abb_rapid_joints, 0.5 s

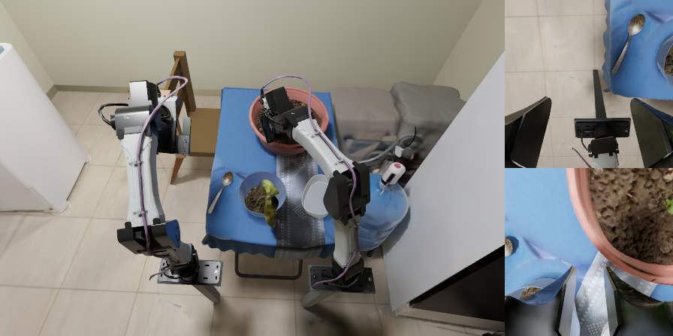R joints 29 116 112 -49 4 3, 444 -10 188, 55 24 -80, 42 -91 2, 30. L joints 11 86 111 -87 6 11, 279 291 317, 48 -2 -88, -3 -100 1, 87. Camera -176 32 988, 52 3 -86, 4 -100 0
T_ROB_R: MoveAbsJ [29.5,116.2,111.9,-48.7,3.6,2.9], vmax, fine, tool0;
T_ROB_R: g_MoveTo 29.9;
T_ROB_L: MoveAbsJ [10.6,86.1,111.2,-87.0,6.1,10.5], vmax, fine, tool0;
T_ROB_L: g_MoveTo 87.0;

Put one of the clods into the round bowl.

T_ROB_R: MoveAbsJ [19.5,136.9,135.0,-46.4,8.6,9.6], vmax, fine, tool0;
T_ROB_R: g_MoveTo 30.8;
